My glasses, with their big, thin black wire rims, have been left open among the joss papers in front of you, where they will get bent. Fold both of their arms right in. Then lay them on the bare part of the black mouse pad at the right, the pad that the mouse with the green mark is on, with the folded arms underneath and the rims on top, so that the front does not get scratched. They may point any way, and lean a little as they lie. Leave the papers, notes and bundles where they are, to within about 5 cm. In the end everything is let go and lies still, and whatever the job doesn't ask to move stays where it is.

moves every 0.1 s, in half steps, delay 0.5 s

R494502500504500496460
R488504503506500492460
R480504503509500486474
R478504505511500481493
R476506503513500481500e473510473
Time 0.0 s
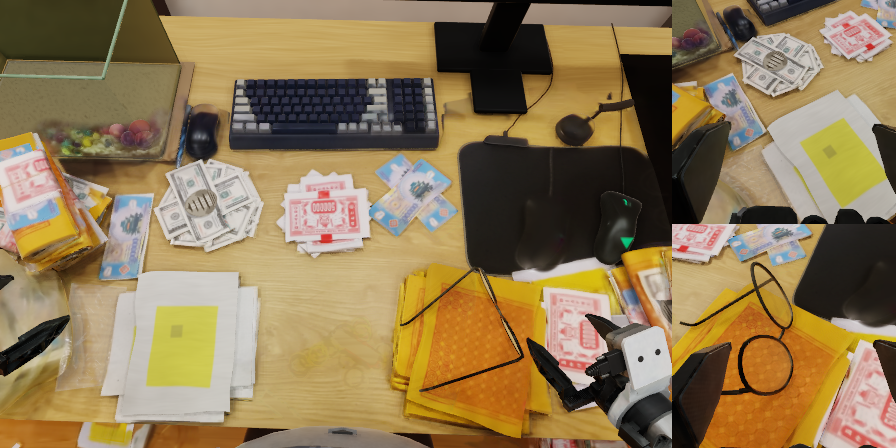C568 R567635273470558576594503534081e565634212 L417617278545558568585497447082e419610216

R478504505513500481500e481478443
R472502503511496485500
R470494507514494489500
R472492511516496491500
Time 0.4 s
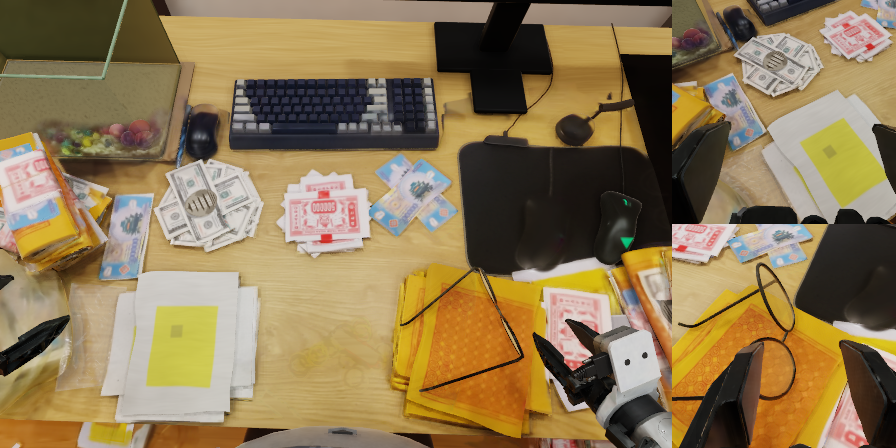C568 R564636274473556578594499534042e562635210 L417617278545558568585497447082e419610216

R474494509514496491500
R478496509512496493500
R478494509512496493500
R482496507510498494500e503454478
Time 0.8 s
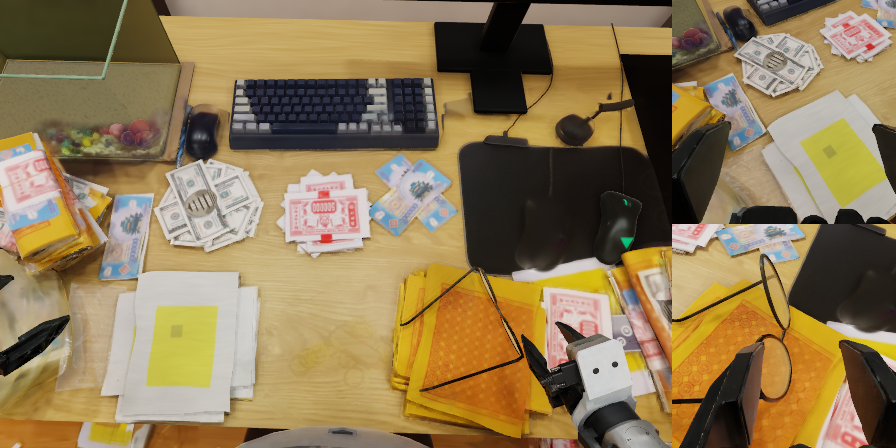C568 R562638273481555581594487531042e559632201 L417617278545558568585497447082e419610216

R482498503508498496500
R484496505508498496500
R488496505508498496500
R488496505506498496500
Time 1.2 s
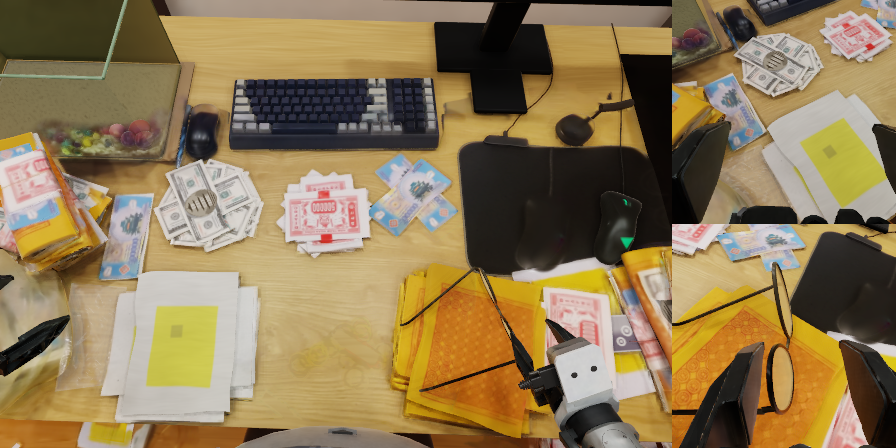C568 R559638274483551584593480531042e558624193 L417617278545558568585497447082e419611216

R490498502508500496500e506468494
R490500500506500494500
R492498502506500496500
R492498502506500494500
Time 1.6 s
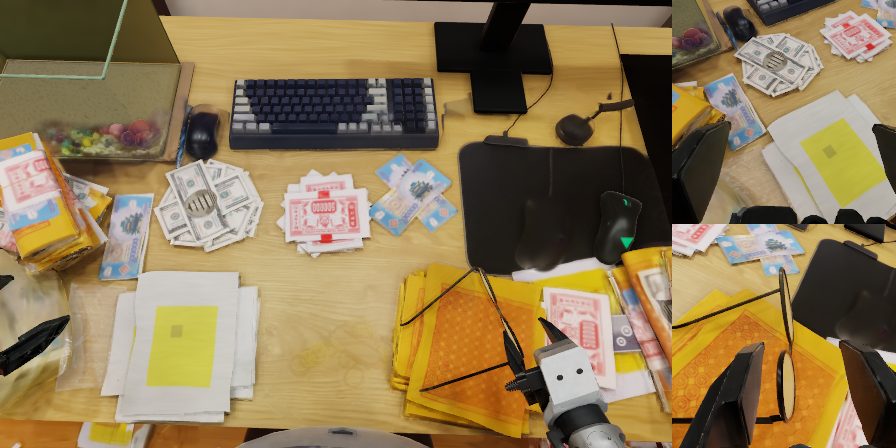C568 R557639275485549586592475531042e558617190 L417617278545558568585497447082e419611216

R492500500506500494500
R490500500506500494500
R490498502506500496500e512472505
R490498500
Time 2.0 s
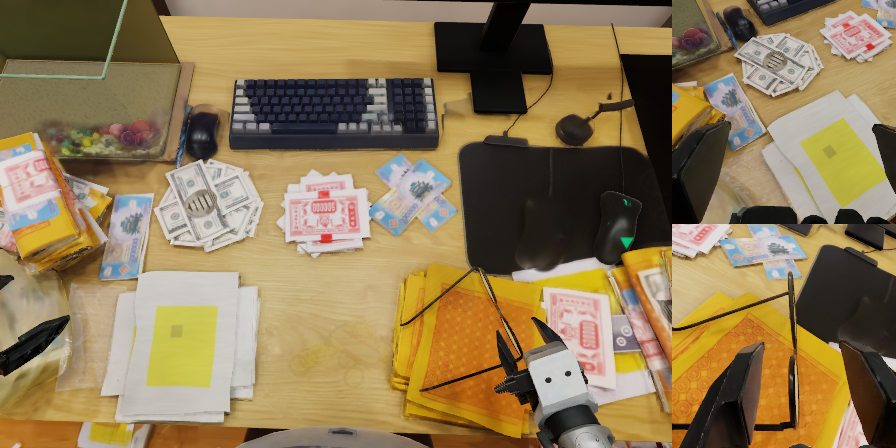C568 R556639275486547587591472530042e560612190 L417617278545558568585497447082e419611216

R496496502
hold
hold
hold
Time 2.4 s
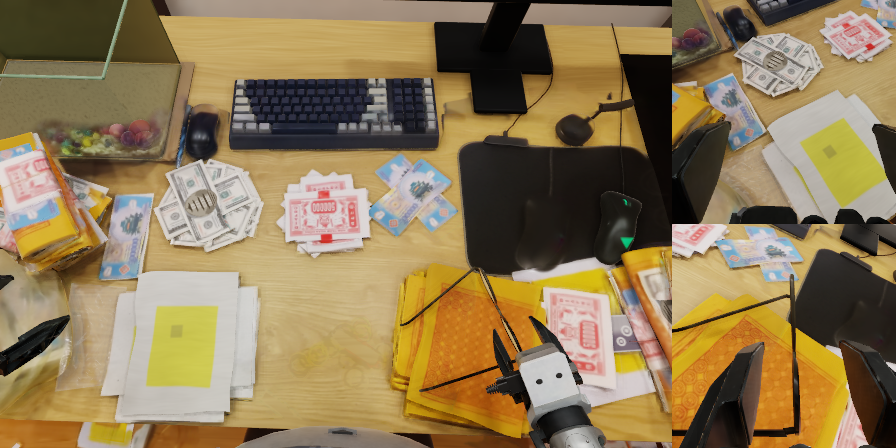C568 R554640275488546588590468529042e561608190 L417617278545558568585497447082e419611216

R502502496
R504506494
R506510494
R504510494
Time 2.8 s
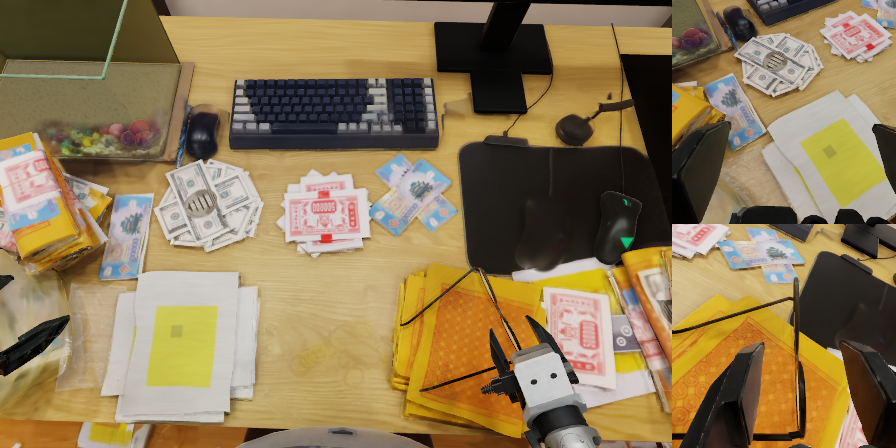C568 R554639275488545589590467529042e562606190 L417617278545558568585497447082e419611216

R504510494e504484502
R504508494e506482504
R504506496
R504504498
R504506496
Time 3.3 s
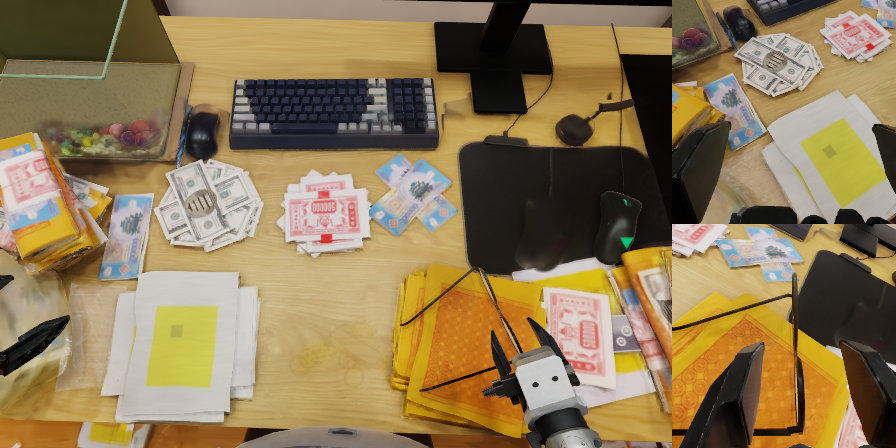C568 R554640275488544589590467529042e561606190 L417617278545558568585497447082e419611216

R504506496502500498500
R504506496e504488504
R502506496e506486506
R504506496
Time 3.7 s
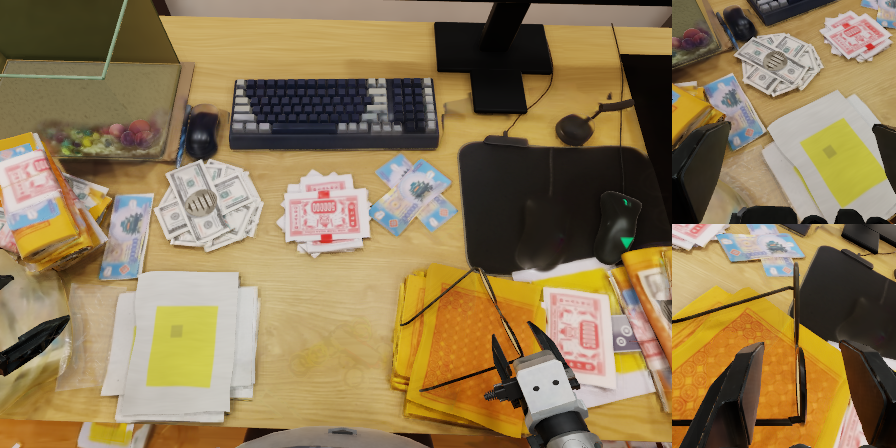C568 R555642274488545589590467529042e562604190 L417617278545558568585497447082e419611216

R504504496
R504506496
R504506496
R502504496
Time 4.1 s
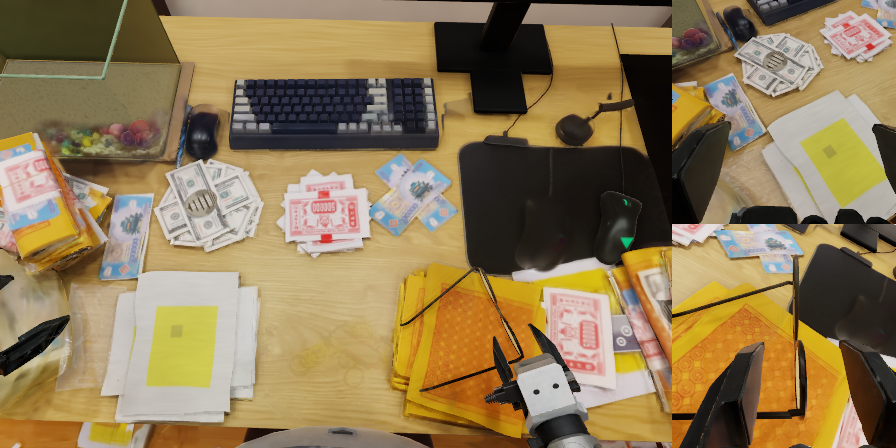C568 R556643273488544589590467529042e562604190 L417617278545558568585497447082e419611216

Re504492504
Re504492504
hold
hold
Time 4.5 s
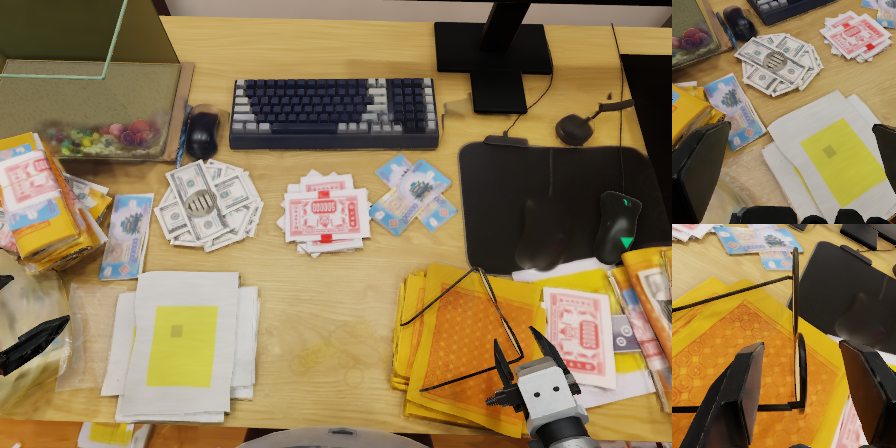C568 R556644273488544589590466528042e562603191 L417617278545558568585497447082e419611216

hold
hold
hold
R500500500500500500460
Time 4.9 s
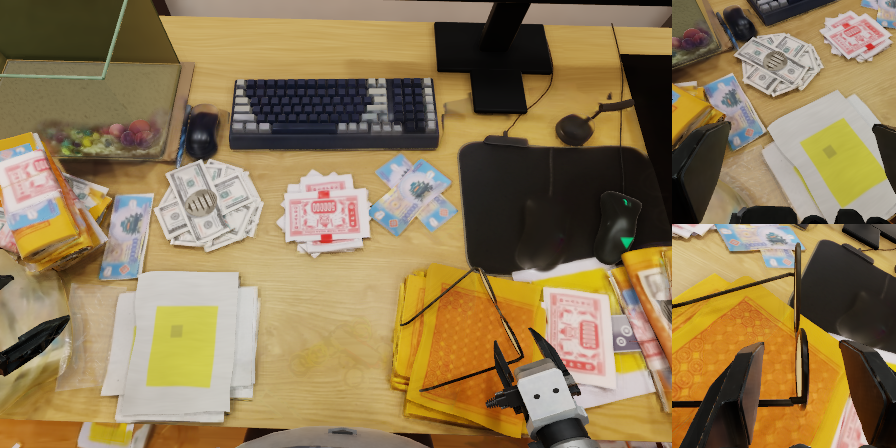C568 R556645272488544589589466529042e563602191 L417617278545558568585497447082e419611216

R500500500500500500460
R500500500500500500472
R500500500500500500492
R500500500500500500495
R500500500500500500495
R500500500500500500495
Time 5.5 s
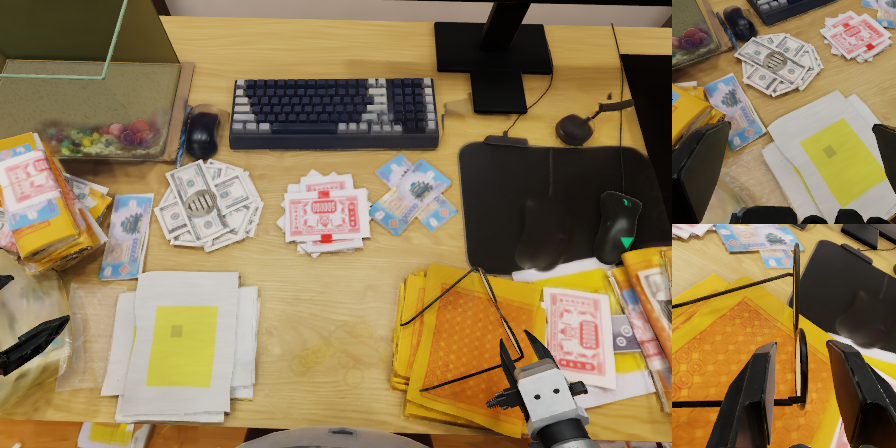C568 R557644272488544589590466529018e563602191 L417617278545558568585497447082e419611216

hold
hold
hold
hold
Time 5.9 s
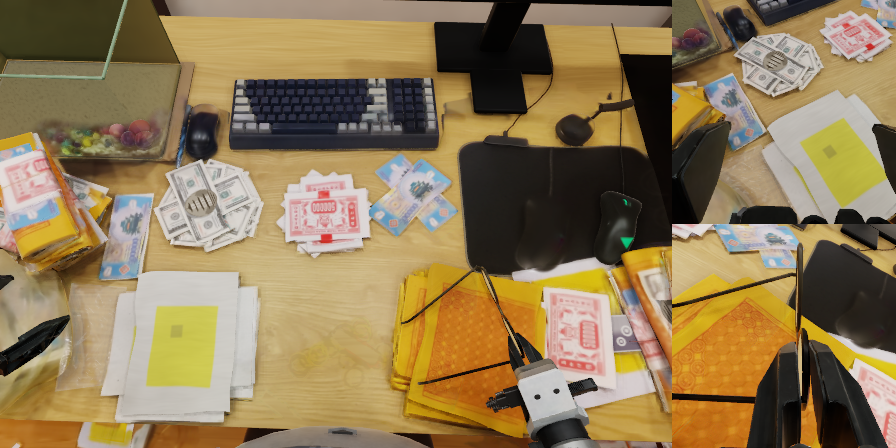C568 R557644272488544589590466529005e563602191 L417617278545558568585497447082e419611216

R496492508 L508502506500500498460
R491484516502500500495 L517504513500500496460
R487476523504500502495 L523506517498500496460
R485474525506500502495 L527506519498502494460e498490502
R489480519 L521504515498502496464e498486500
R485486519508502502495e519496519 L525502515498504496480
R481492521510502502495e521504525 L529500521500504496500
R473494523512500503495 L533504520498504494500
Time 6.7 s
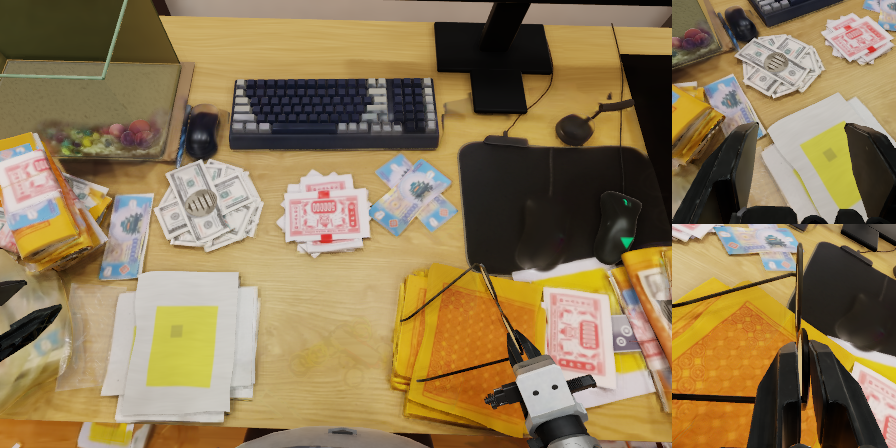C568 R556643274488544589589466529005e564602192 L418618279544557569586496448043e419611216

R473492523514502503495 L531506523498502494500
R473496521512502501495 L531506521498502494500
R471498521512502501495 L531506521498502494500
R473500519510500502495e520522533 L531506521496502494500
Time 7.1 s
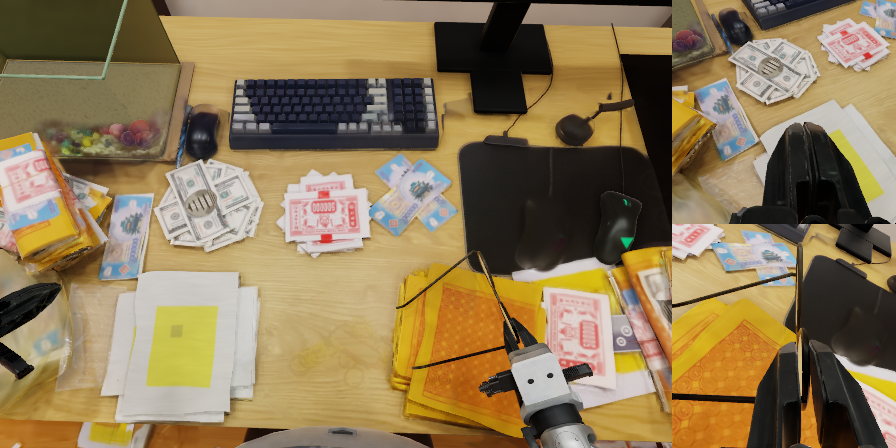C568 R554641277489541590590465527005e566602194 L421618282546557568585493449000e419610217

R473500519510500502495e520520535 L531506521496502496500
R473500519510500502495 L531506521498504496500
R477498521512502503495 L533506520498504494500
R475502519510502502495 L533506520498502494500
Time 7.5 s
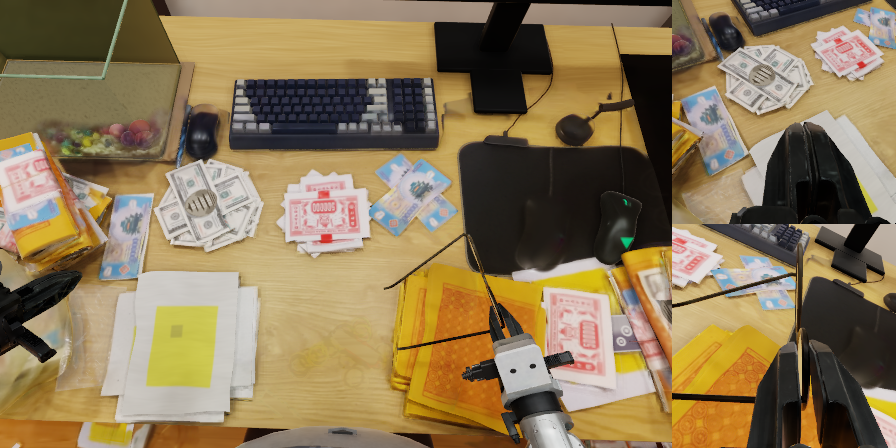C568 R550639281490533594591465522005e569606199 L425619286548556568585490448000e418610219

R475500519510502502495 L533506520496502494500
R475502517508502500495e503536532 L531508519496502494500
R473500517510500502495e502534534 L531508521498502494500
R479500513508500500495 L525506515
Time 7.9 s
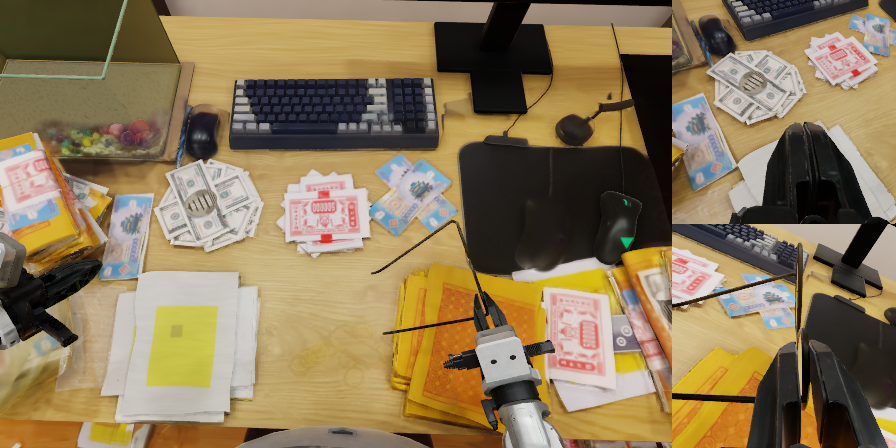C568 R545639285490526596592465519005e572611204 L430620290550555567584486448000e417611222

R481500515508500500495 L527504515498504496500
R479498517510500500495 L527502517
R475494521512500499495 L531502521498504496500
R473496519512500499495 L531502523500502494500
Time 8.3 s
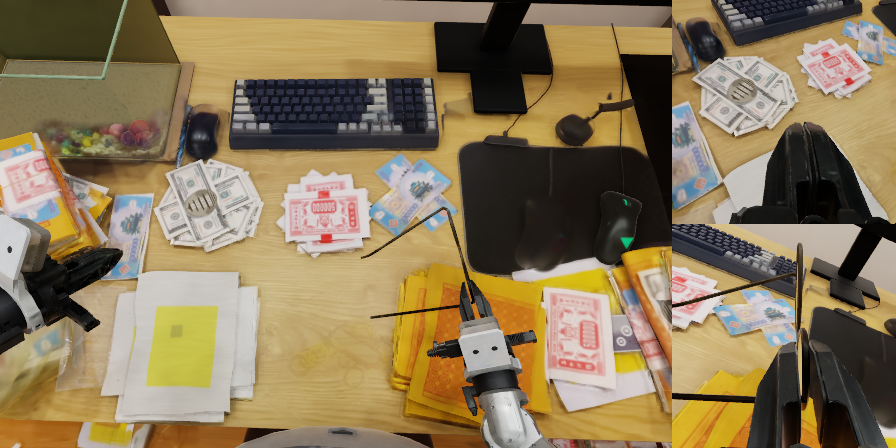C568 R541639289491520598593466515005e572619209 L435622293552554566584483448000e417611225

R473496519512500499495 L529502523500500492500
R473496521512502499495 L529502523500500492500
R475494521514502499495 L529500523500502494500
R481496515510500498495 L523500517
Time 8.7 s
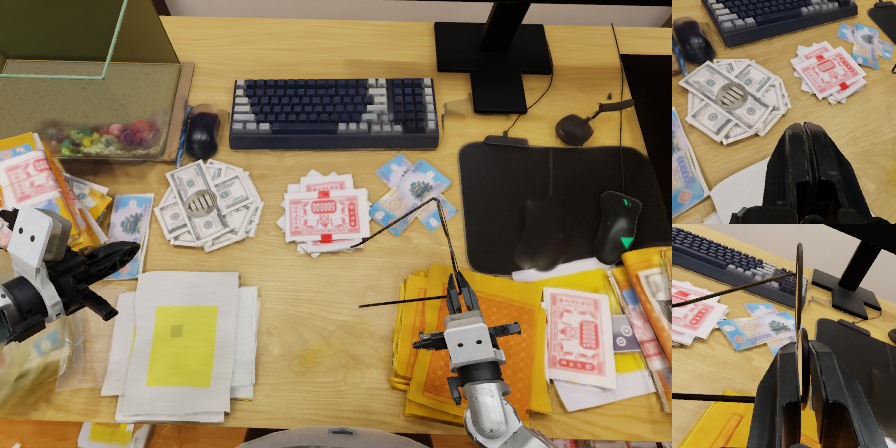C568 R538639292492514599593466513005e571625213 L439623296554554565583480448000e417611228

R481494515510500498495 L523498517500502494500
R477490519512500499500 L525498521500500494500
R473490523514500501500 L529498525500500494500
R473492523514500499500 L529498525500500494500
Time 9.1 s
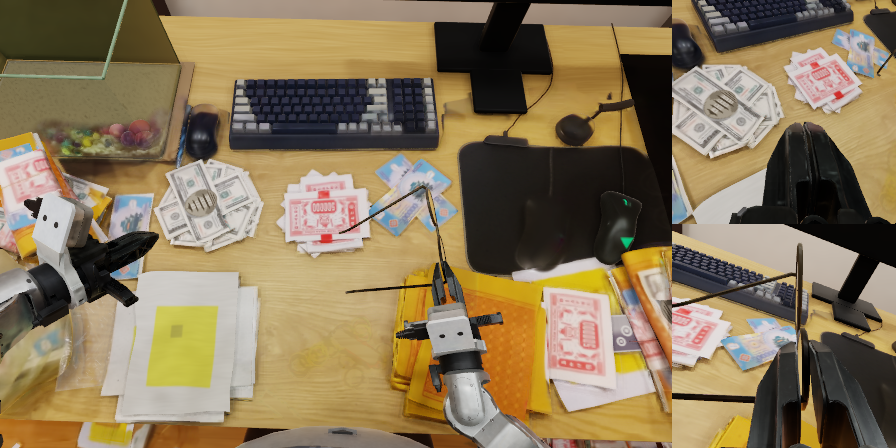C568 R533639296493508599594467509005e568632217 L443624300555553564582477448000e417610231

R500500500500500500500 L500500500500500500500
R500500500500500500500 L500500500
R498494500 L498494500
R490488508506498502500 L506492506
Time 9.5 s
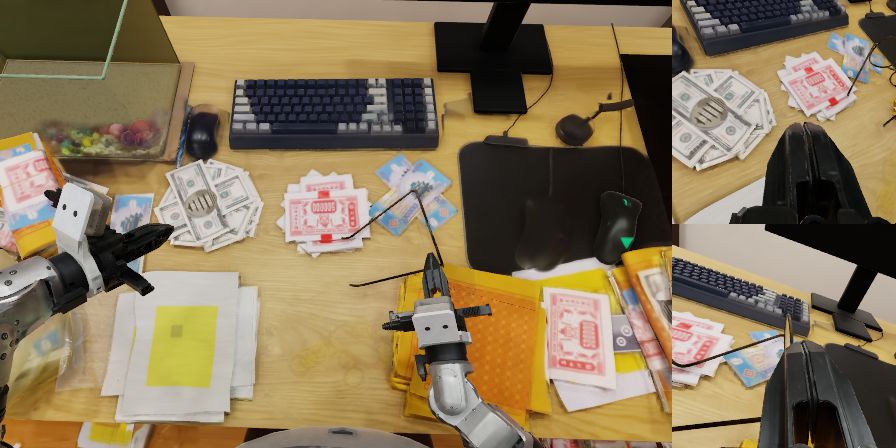C568 R530638299494502600594468507000e565637221 L447625303557553563581474448000e417608233

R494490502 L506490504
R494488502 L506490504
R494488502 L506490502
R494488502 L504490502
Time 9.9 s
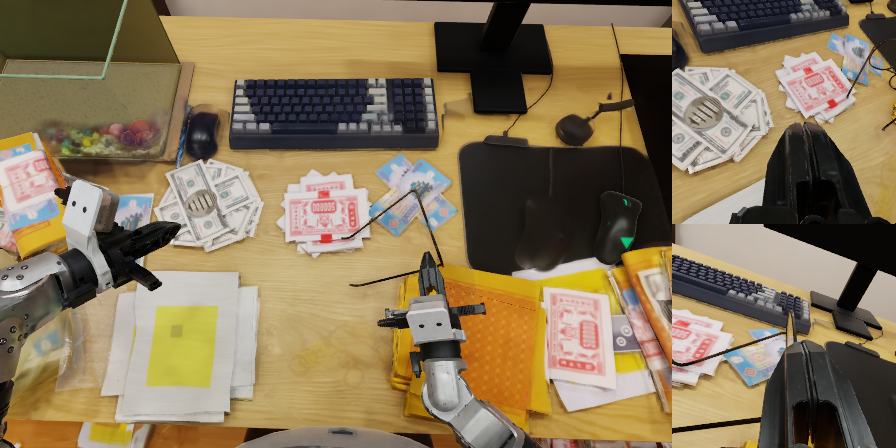C568 R529640300495502600594468505000e564638222 L448627304557553563582472449000e417607234

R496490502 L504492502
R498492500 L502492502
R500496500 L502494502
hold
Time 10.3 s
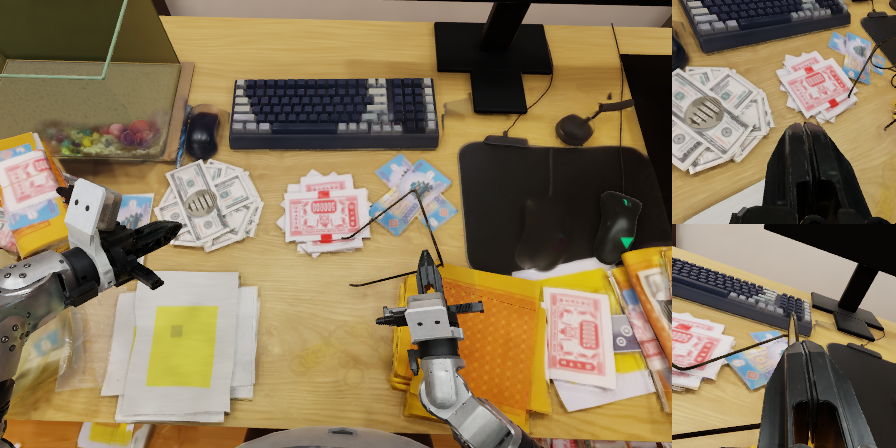C568 R529640300495502600595468505000e564639222 L449627304557554563582473449000e417607234

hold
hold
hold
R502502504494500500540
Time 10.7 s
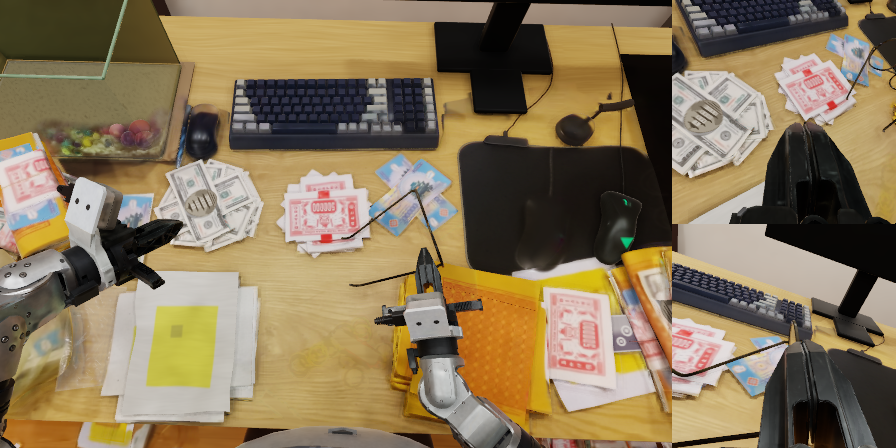C568 R528639300494500600595468505000e564639223 L449626304557553563581473448000e417606234

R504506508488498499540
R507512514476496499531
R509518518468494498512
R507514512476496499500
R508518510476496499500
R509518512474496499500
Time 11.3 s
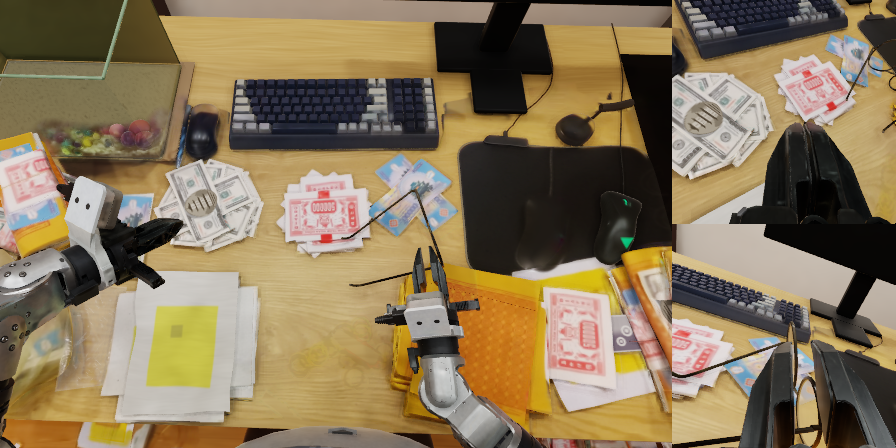C568 R529638301495501600594467505020e564639223 L449626304557553563581474448000e417606234

R509516516472496499500
R509518512474496499500
R508520508476496499500
R508520506478496499500e513484521
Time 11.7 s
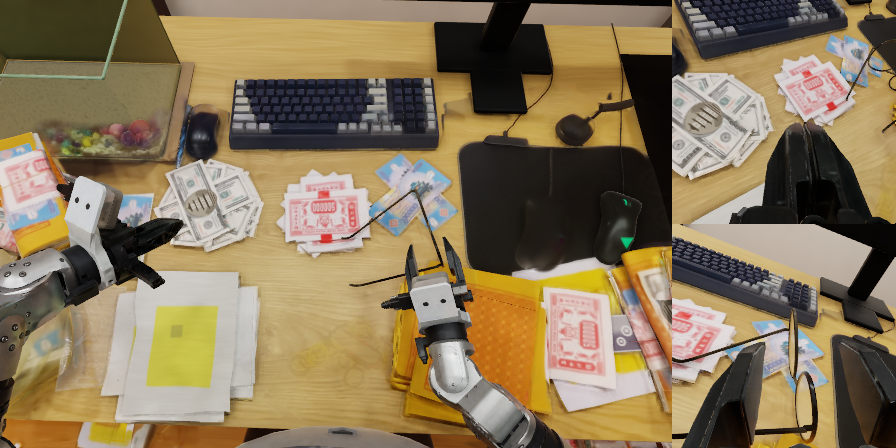C568 R530640303493515599594467512041e565638227 L449626304557553563581474448000e417606234

R508518508482498499500e513482519
R510516506484500501500
R508516504488500503500
R508514502494500500500
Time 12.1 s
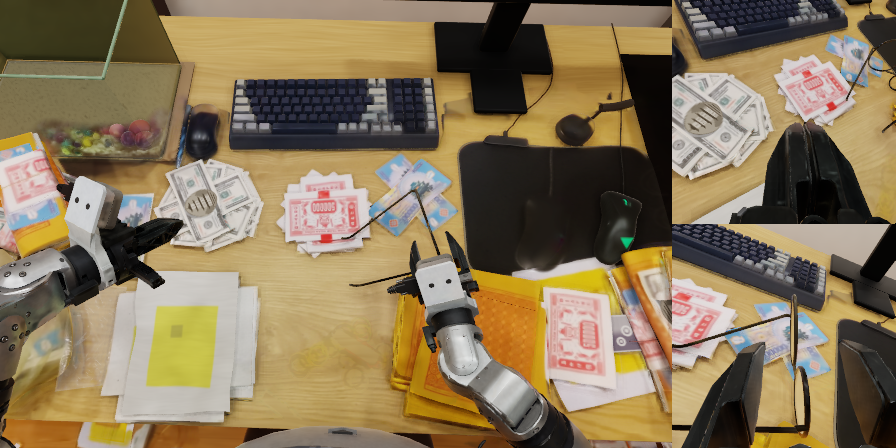C568 R532642306491528596593468518041e566637232 L449626304557553563581474448000e417606234

R506512502
R506510500
R506510500
R506510500
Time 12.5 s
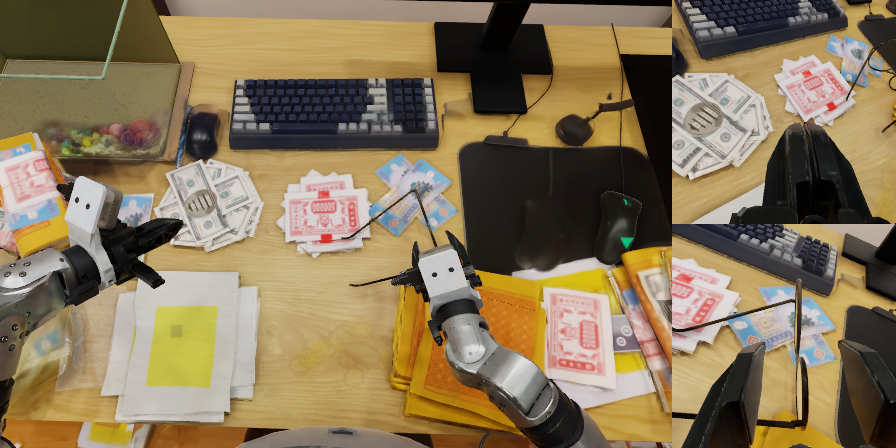C568 R532644306489536592592469523041e568635235 L449626304557553563581474448000e417606234

R506510502498502500500
R506510502
R506510500e508490500
R506510500e510488498
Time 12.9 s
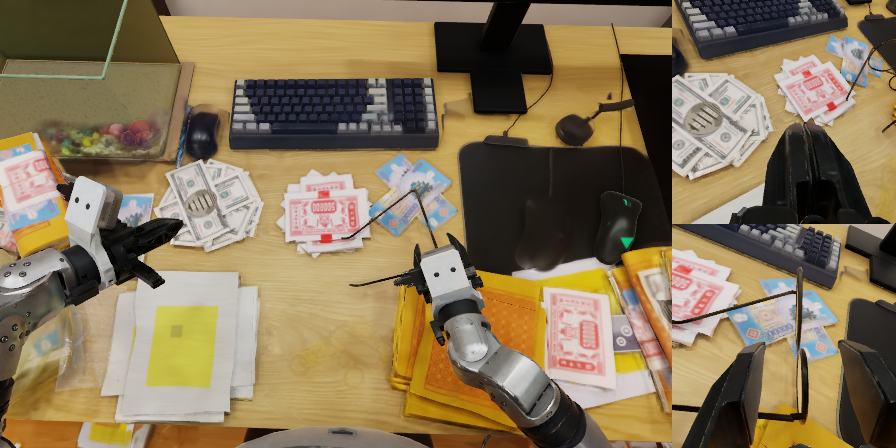C568 R533646306489539592592470524041e568634234 L449626304557553563581474448000e417606234

R506512500
R504512500
R504510500496500502500
R504506500
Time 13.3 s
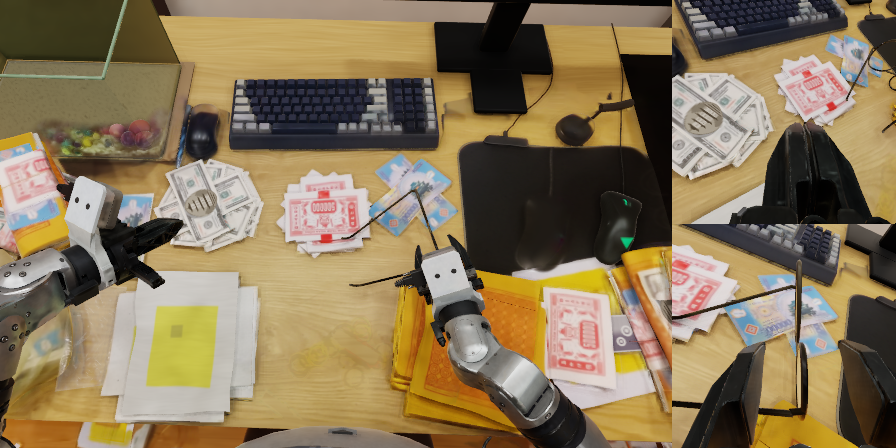C568 R534648306489539591592470524041e568634233 L449626304557553563581474448000e417606234

R504506500
R504504502
R504502502
R504502502
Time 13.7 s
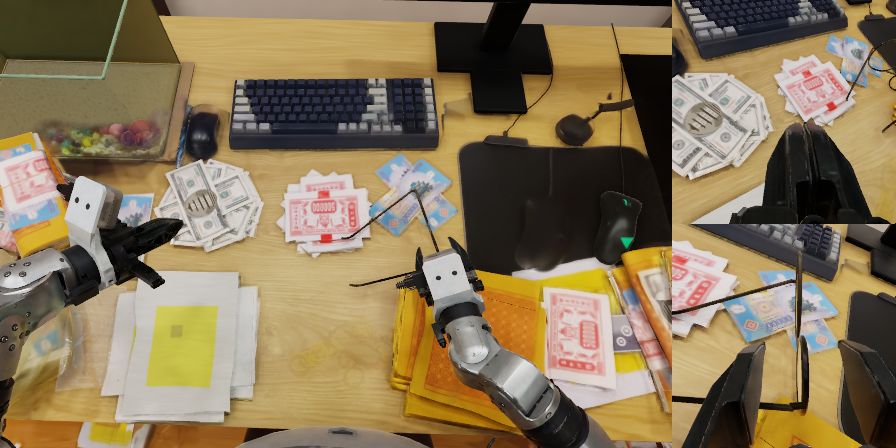C568 R534649306489539591592470524041e569633232 L449626304557553563581474448000e417606234

hold
hold
hold
hold
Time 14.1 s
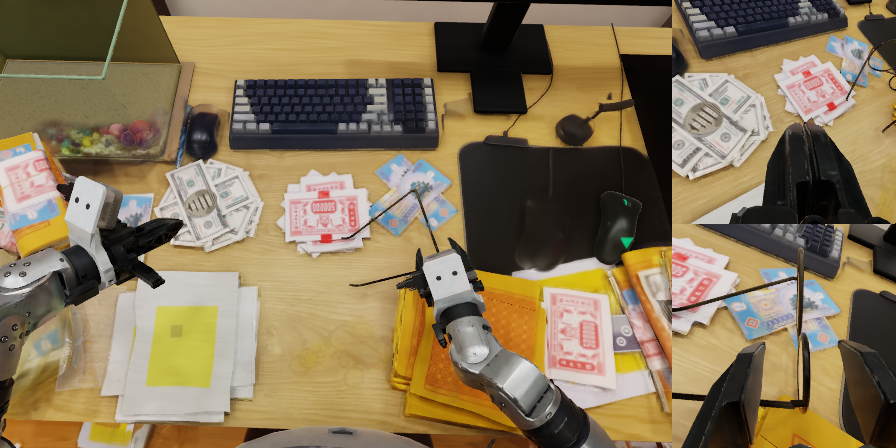C568 R534650306489540591592471524041e570633232 L449626304557553563581474448000e417606234

hold
R500502498500500500475
R502504496500500498475
R502506496500500498486
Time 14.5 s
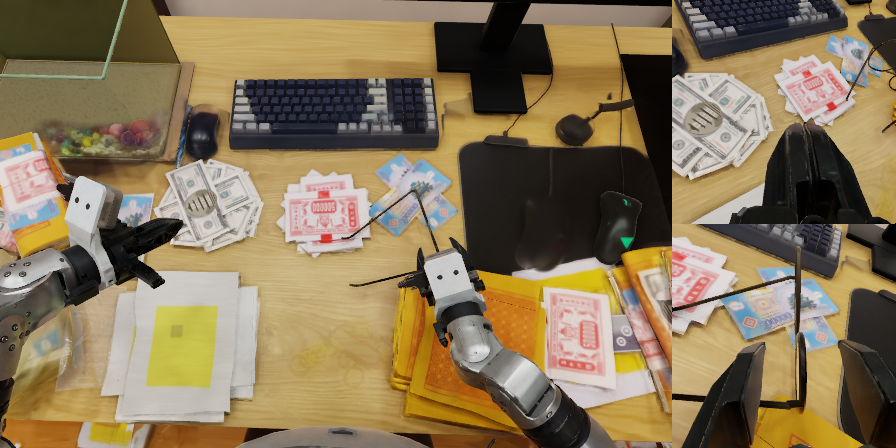C568 R535650306489540591593471524041e570633232 L449626304557553563581474448000e417606234

R500504498
hold
hold
hold
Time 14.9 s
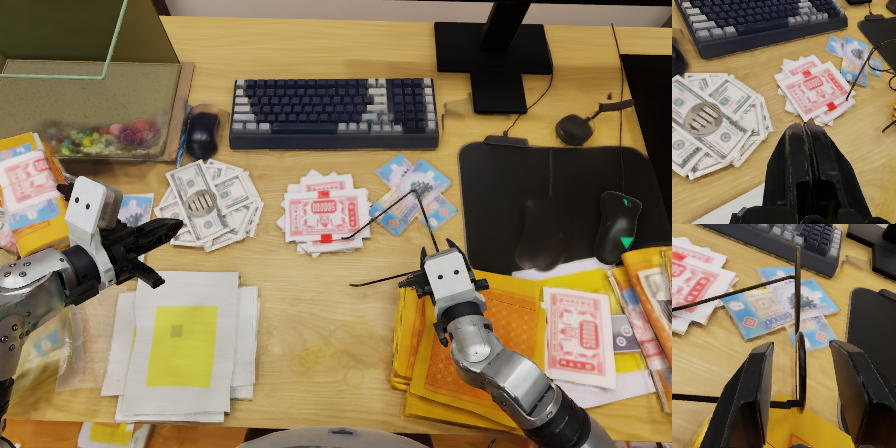C568 R535650306489540591593471524025e570633232 L449626304557553563581474448000e417606234

R500500500502500500482
R500500500502500500482
R500500500500500500494
R500500500500500500495
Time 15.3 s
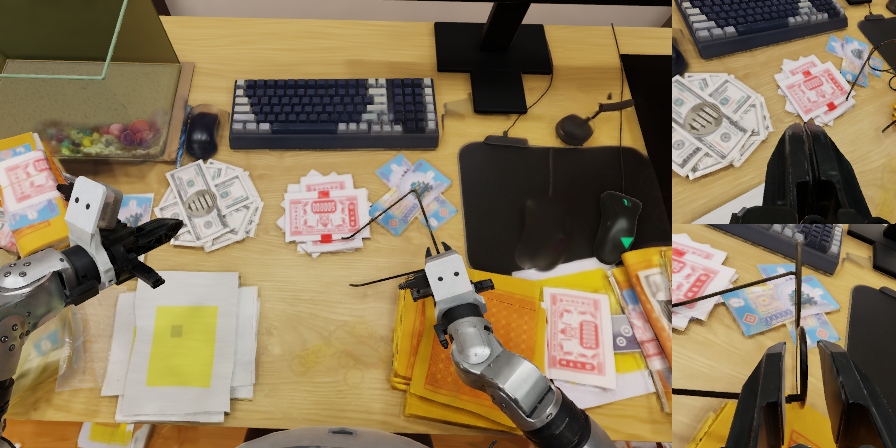C568 R535650305489541591593471524017e570633232 L449626304557553563581474448000e417606234

R500500500500500500495
R500500500500500500495
hold
hold
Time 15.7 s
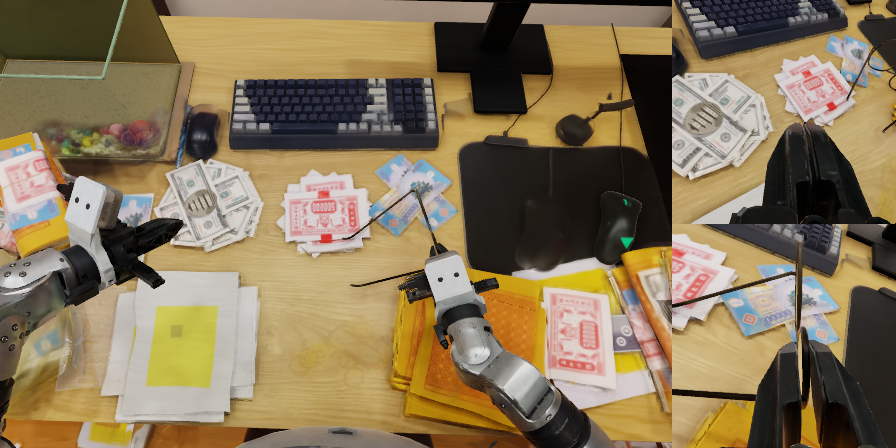C568 R535650305489540591592470524005e570633232 L449626304557553563581474448000e417606234

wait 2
R498488502
R498474504
R498476504
R498486502
R500496500
R500496500
R500496500
R500496500
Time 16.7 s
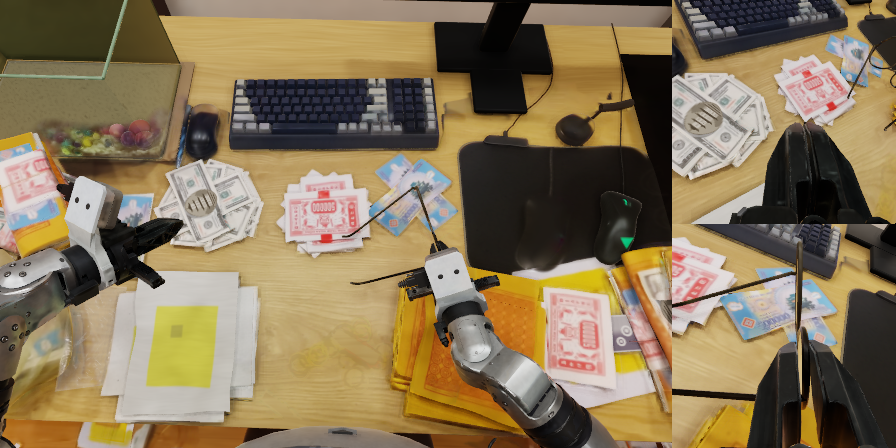C568 R535648306489540591592470524005e570632233 L449626304557553563581474448000e417606234

hold
hold
hold
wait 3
R496492508504500502495 L510502506500498496500
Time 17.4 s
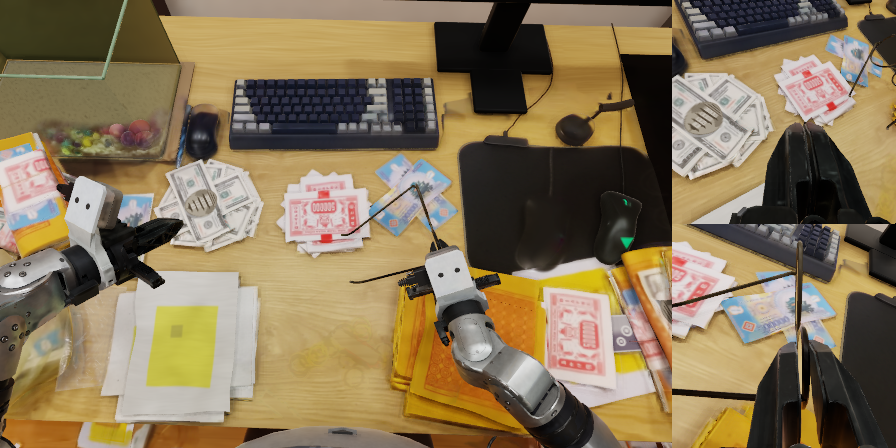C568 R535647306489540591592470524005e570632233 L449626304557553563581474448000e417606234

R495482516508500502495 L521502511
R493476522510500502495 L529504515500498494500
R495482518508500502495 L525504513500498494500
R495490514510498502495 L525506513500496492500
R497494514512498501495 L527504515500496494500
R495492514516498503495 L531504515500498494500
R495492514516498503495 L531506515500496492500e501506520
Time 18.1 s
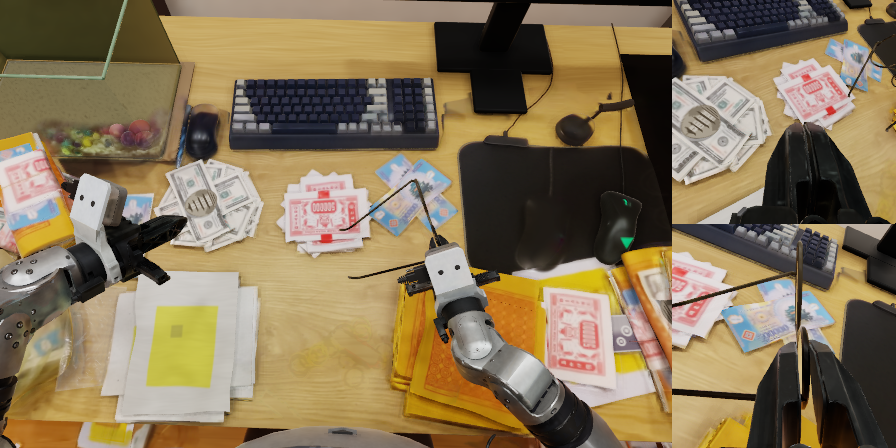C568 R534645308489537592593470523005e570632234 L451626306557552564582473449000e417606235

R495492512516498503495 L529506515500496492500e501520520
R495494512514498501495 L529508515498496492500
R495494512514498501495 L524526509492496496500
R495494512514498501495 L529520511494496494500
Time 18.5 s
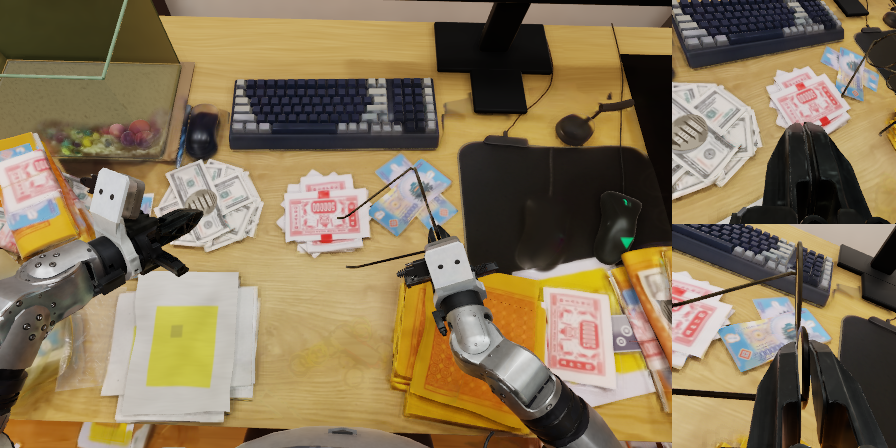C568 R534643310488531594593470522005e569633235 L456626308558550565582471450000e417603237

R494494510514498501495 L531516513496496492500
R494494510514498501495 L531516511496498494500
R494496510514498501495 L527514511496498496500
R494494510514498503495 L529512513498498496500
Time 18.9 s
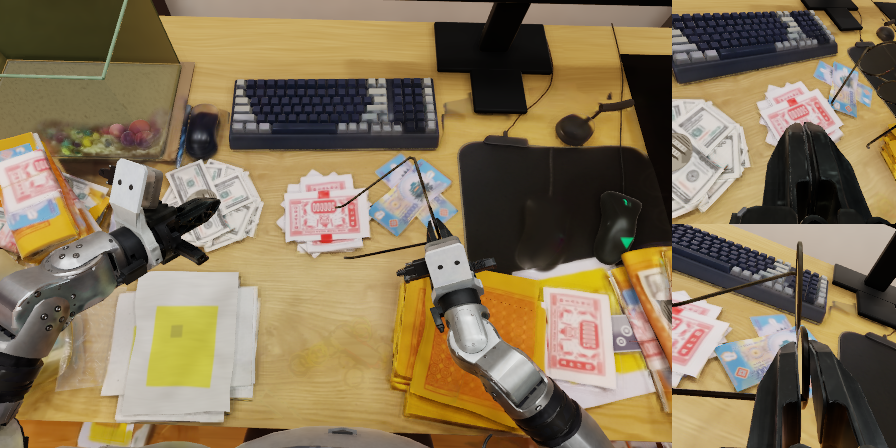C568 R533642312487523596593470520005e568634234 L461625312558546567581469451000e418605241

R494496508512498501495 L525510511
R494496508512498501495 L523508513500496498500
R492496508514498501495 L527506513500496496500e517536527
R492494510514496501495 L533504514500496494500e521540531
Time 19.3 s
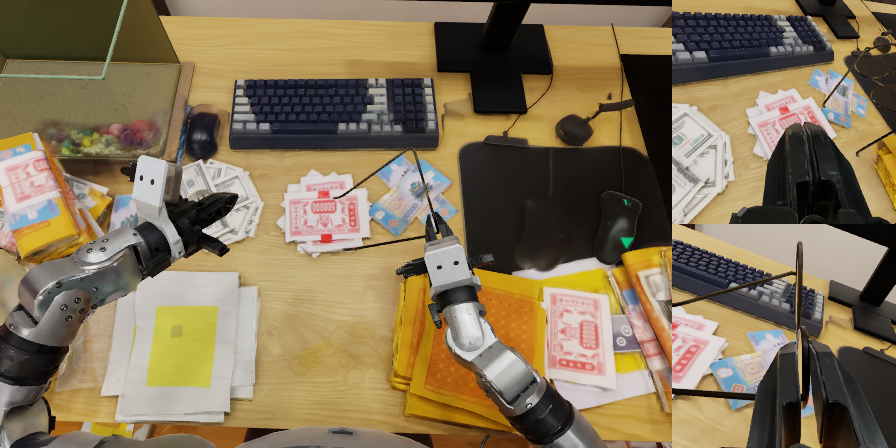C568 R533641314486514598594470518005e567635234 L466627314558544568581465453000e419611246

R492494510514496501495 L533504514500498496500
R492494510514496501495 L525500519502496498500
R490490510516496501495 L529506517502496496500
R490490508514498501495 L525504515
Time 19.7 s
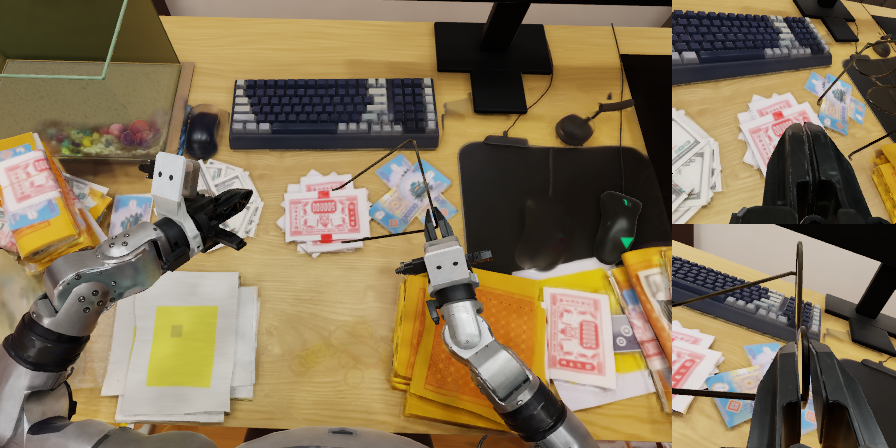C568 R532640316486507599594470516005e566637234 L471628317558543569581463455000e421615250

R490492508512498501495 L525500515502498496500e525530523
R490492508512496501495 L527500515502498496500e529532525
R490492508512496501495 L527500513
R490492506512496501495 L517496515504496500500
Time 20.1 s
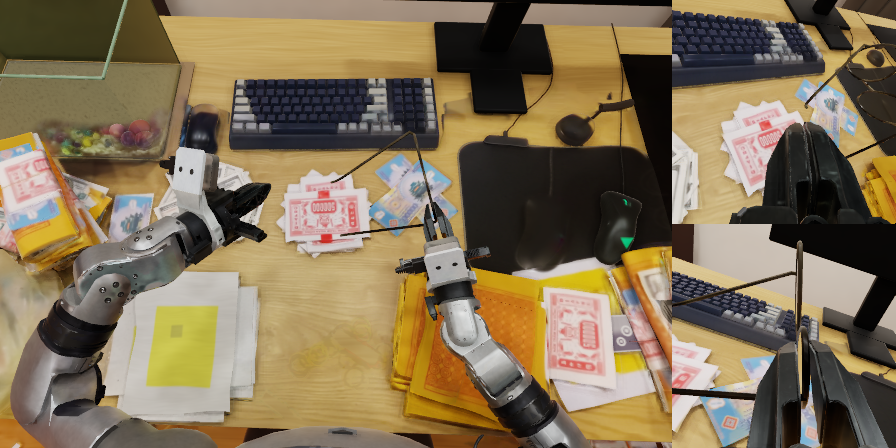C568 R532639318485499599594470514005e564638234 L476629319559541570580459456000e424621255

R490494506510496502495 L521498511504498498500
R490494506510496500495 L522500509
R490494506508496500495 L520498509502498498500e527522515
R488494505508496500495 L520498509e529524515
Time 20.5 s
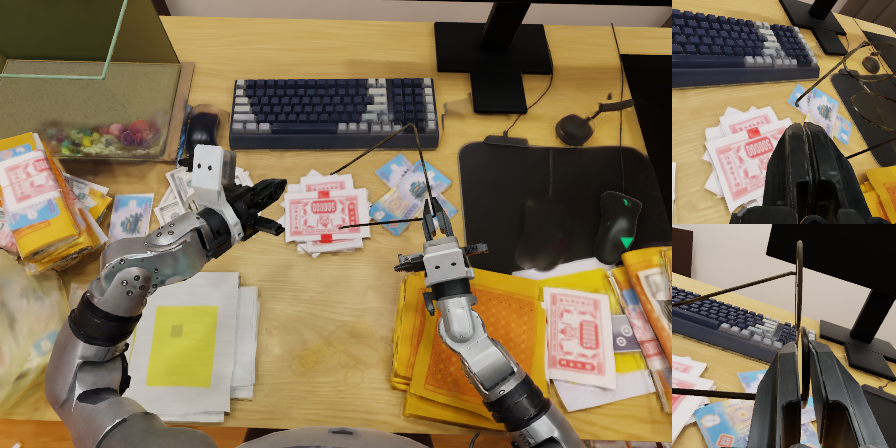C568 R532638319485492598595471512005e563640235 L481630322559540570579456458000e428625258

R490494504508498500495 L516496507502500498500
R490496502506498500495 L508494508
R490496502 L512494505
R490496502504496500495 L514494505504500498500
